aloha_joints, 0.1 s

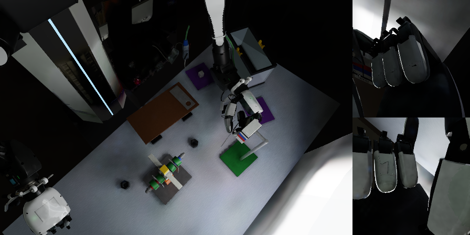R joints -62 -23 27 72 47 -120, 326 -344 129, 0 10 -99, -100 4 1, 44, tips 39 102 69, 40 34 75, 23 74 8, 39 72 -5, 53 72 -17. L joints 66 -67 84 -26 -67 -3, 493 235 145, 27 -95 17, 95 29 9, 1, tips 32 -86 67, 31 -57 69, 19 -74 9, 32 -73 -5, 47 -73 -20. Camera 541 -50 857, -27 23 -93, 65 76 0
[1.157, -1.170, 1.462, -0.461, -1.176, -0.045, 0.01, 0.032, -0.086, 0.067, 0.031, -0.057, 0.069, 0.019, -0.074, 0.009, 0.032, -0.073, -0.005, 0.047, -0.073, -0.020, -1.077, -0.409, 0.463, 1.251, 0.826, -2.098, 0.46, 0.039, 0.102, 0.069, 0.040, 0.034, 0.075, 0.023, 0.074, 0.008, 0.039, 0.072, -0.005, 0.053, 0.072, -0.017]

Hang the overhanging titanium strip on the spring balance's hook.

[1.120, -1.199, 1.528, -0.442, -1.129, -0.067, 0.00, 0.032, -0.086, 0.067, 0.031, -0.057, 0.069, 0.019, -0.074, 0.009, 0.032, -0.073, -0.005, 0.047, -0.073, -0.020, -1.077, -0.409, 0.463, 1.251, 0.826, -2.098, 0.53, 0.039, 0.102, 0.069, 0.040, 0.034, 0.075, 0.023, 0.074, 0.008, 0.039, 0.072, -0.005, 0.053, 0.072, -0.017]
